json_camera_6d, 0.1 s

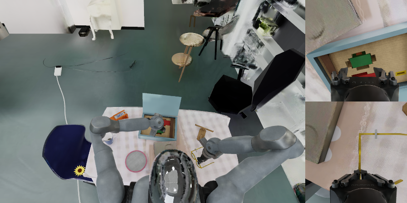R 336 452 1157, -10 65 76, 91 -25 33, 5. L 54 228 1310, 12 32 94, -92 -33 23, 69. Camera 1258, 1 -63 -78
{"right": {"position": [0.336, 0.452, 1.157], "rotation": [-0.404, -0.719, 0.565, 0.910, -0.252, 0.330], "gripper": 0.005}, "left": {"position": [0.054, 0.228, 1.310], "rotation": [-0.378, 0.889, -0.256, -0.918, -0.326, 0.226], "gripper": 0.069}}

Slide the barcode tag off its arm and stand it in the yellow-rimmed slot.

{"right": {"position": [0.312, 0.426, 1.166], "rotation": [-0.613, -0.633, 0.472, 0.785, -0.422, 0.454], "gripper": 0.000}, "left": {"position": [0.051, 0.238, 1.283], "rotation": [-0.574, 0.796, -0.193, -0.795, -0.485, 0.364], "gripper": 0.052}}
